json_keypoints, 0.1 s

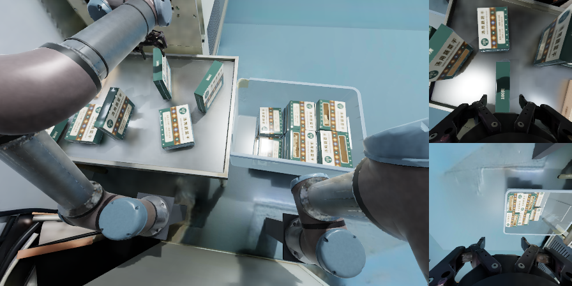R 371 -684 333, 50 -3 -87, 3 100 -1, 88. L 664 395 190, -1 1 -100, -25 97 1, 80. Camera 73 8 766, 34 10 -94, 13 -99 -6
{"right": {"points": [311.9, -680.5, 437.4, 370.0, -737.4, 334.1, 372.9, -629.9, 332.5]}, "left": {"points": [664.7, 394.4, 309.6, 651.4, 443.8, 190.0, 676.7, 346.7, 189.2]}}

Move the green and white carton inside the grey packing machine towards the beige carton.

{"left": {"points": [663.5, 394.5, 274.7, 650.3, 443.6, 155.2, 675.4, 347.1, 154.3]}}
